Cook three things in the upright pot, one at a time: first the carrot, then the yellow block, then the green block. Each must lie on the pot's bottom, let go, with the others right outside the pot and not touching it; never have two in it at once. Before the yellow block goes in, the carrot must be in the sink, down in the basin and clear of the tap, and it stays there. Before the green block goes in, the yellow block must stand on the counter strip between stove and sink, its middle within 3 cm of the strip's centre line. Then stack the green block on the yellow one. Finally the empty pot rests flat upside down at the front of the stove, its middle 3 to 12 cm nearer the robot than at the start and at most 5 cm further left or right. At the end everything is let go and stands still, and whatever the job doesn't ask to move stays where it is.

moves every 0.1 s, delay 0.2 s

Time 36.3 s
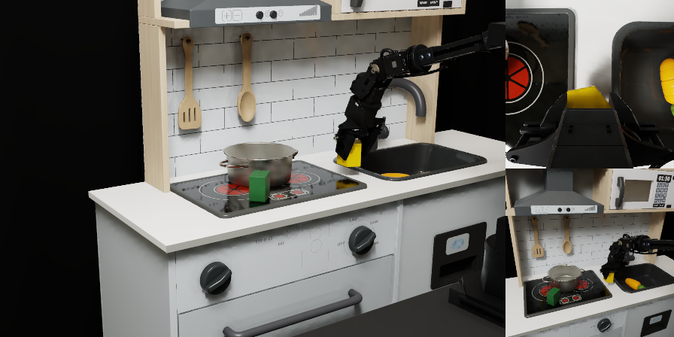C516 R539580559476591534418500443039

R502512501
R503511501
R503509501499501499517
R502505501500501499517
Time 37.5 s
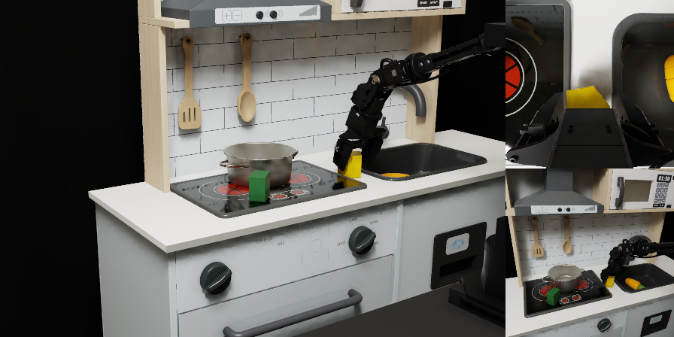C516 R540584559477591534417500444055

hold
R499489498
R497477496500499499500
R489468490500504499495
R482463486502510501495
R476469480503509500500
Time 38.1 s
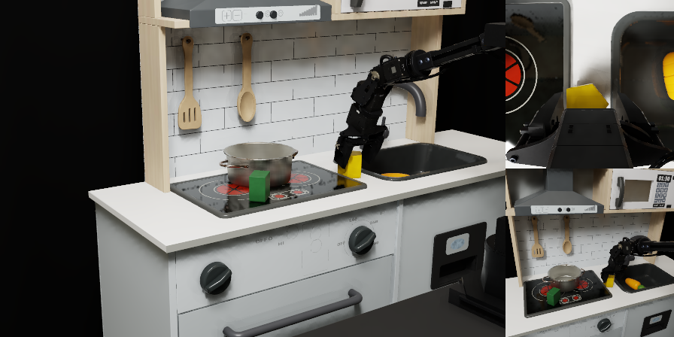C516 R540581558479592532416499446054

R476477479502508500500
R474483477501508500500
R475487477501510499500
R473490476502510499500
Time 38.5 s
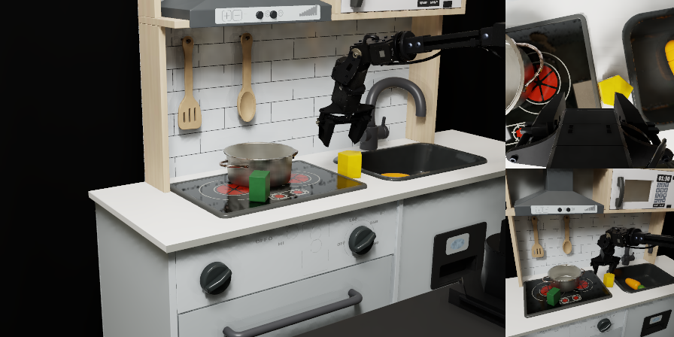C516 R532571552484592536408499461051

R473493476502511499500
R473496475501510499500
R473497476501509499500
R473499476501509499500
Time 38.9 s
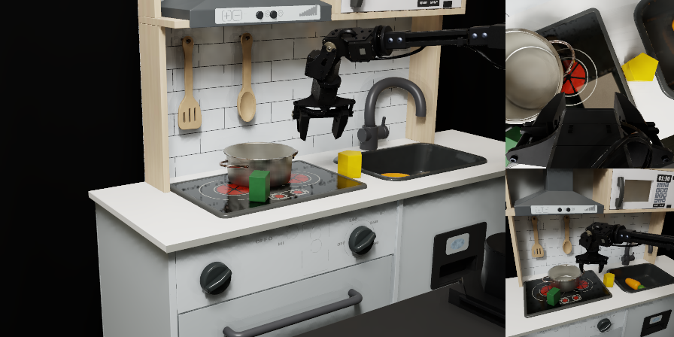C516 R522567541492591540402499482051

R474501476501510499500
R474504476501511499500
R476505478501510499500
R484503485501505499500
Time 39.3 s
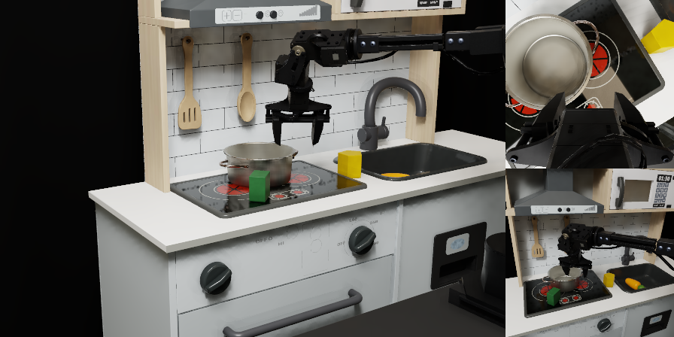C516 R513568534498591540400499497051

R487504487501505499500
R487502488501507499500
R487503487501505499500
R489503489502504499500
